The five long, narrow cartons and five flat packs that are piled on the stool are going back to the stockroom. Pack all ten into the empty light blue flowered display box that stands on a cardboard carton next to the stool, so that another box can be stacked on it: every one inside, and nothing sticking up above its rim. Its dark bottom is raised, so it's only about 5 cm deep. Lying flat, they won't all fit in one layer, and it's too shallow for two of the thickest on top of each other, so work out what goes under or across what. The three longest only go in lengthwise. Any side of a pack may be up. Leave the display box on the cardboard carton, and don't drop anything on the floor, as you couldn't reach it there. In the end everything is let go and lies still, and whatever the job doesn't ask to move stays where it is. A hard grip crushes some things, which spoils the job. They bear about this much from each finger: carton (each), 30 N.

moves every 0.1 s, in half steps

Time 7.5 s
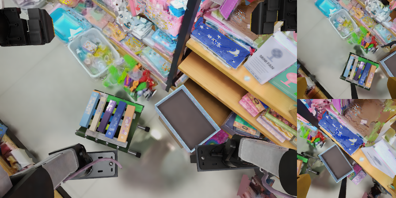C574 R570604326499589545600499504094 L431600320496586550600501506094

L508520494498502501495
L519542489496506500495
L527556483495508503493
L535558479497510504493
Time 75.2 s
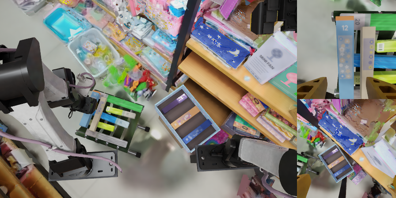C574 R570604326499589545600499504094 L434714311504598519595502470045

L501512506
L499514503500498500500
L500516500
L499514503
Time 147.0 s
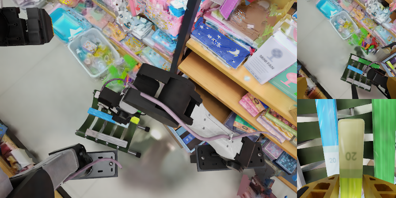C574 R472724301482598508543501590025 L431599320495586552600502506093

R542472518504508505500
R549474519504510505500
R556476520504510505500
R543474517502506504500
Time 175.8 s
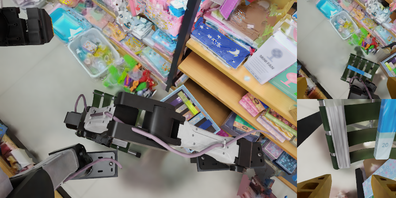C574 R460717279508600497538499593044 L431599320495586552600502506094

R443512487497488499500
R450514488498488501500
R467510491496492502500
R477512493496492502500
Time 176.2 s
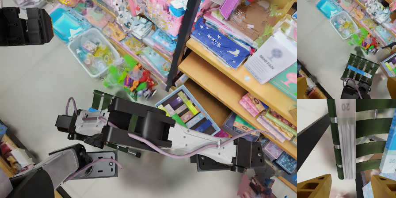C574 R453720278509600497534499594044 L431599320495586552600502506094

R481514493497492499500
R486512493497492499500
R490506493498494501500
R492500493
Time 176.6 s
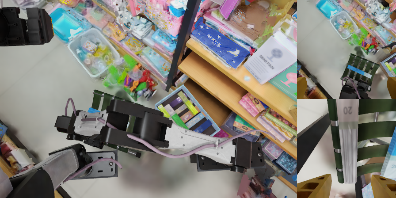C574 R452722278510599497533500594044 L431599320495586552600502506094

R491496495
R493496494
R493496494
R491496495
R494504496
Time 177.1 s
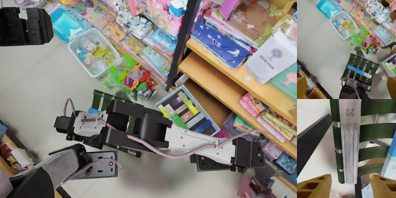C574 R452722277509600497531500595044 L431599320495586552600502506094

R496512497497498499500
R499516498
R502518499
R504518498
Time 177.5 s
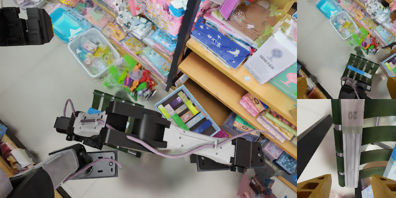C574 R451724277509599497531500595044 L431599320495586552600502506094

R502512499
R502512499
R500512500
R500510500
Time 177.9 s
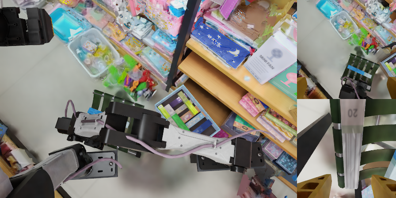C574 R452726277511599496531500595044 L431599320495586552600502506094

R500506500
hold
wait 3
R497514504
R496526506
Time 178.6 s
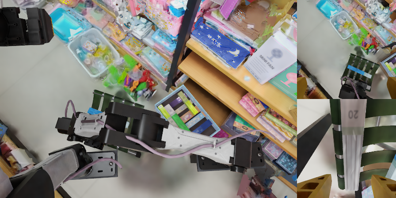C574 R451727277510599496530501595044 L431599320495586552600502506094

R499534507
R502534510
R501528511
R498522510
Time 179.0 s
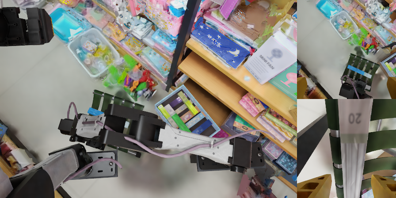C574 R452733277511599496530501595044 L431599320495586552600502506094

R498512510
R498512510
R498514510
R500512509
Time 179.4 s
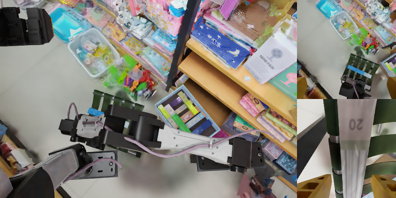C574 R451735277511599496530501596044 L431599320495586552600502506094

R503512507
R502512508
R502514508
R502514508
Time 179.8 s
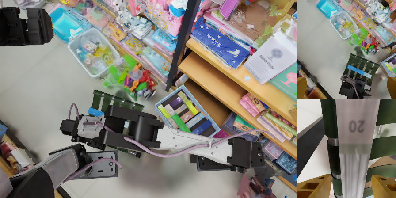C574 R451737277511599496529501596044 L431599320495586552600502506094

R502510508
R499504507
R499502507
R497500508
R500500509
R500500509
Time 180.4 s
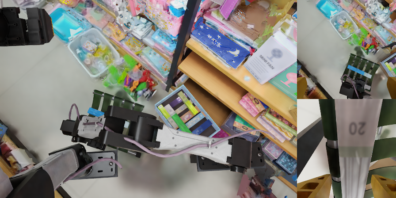C574 R451737277511599496529501596044 L431599320495586552600502506094

R501502506
R503502505
R503500505
R503500505
R504500505
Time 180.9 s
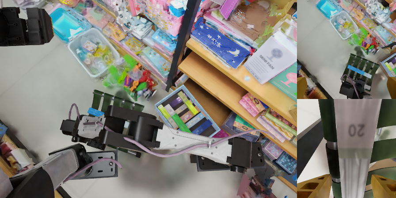C574 R451737277510599496530501595044 L431599320495586552600502506094

R502500504
hold
hold
hold
R502500499500500500495
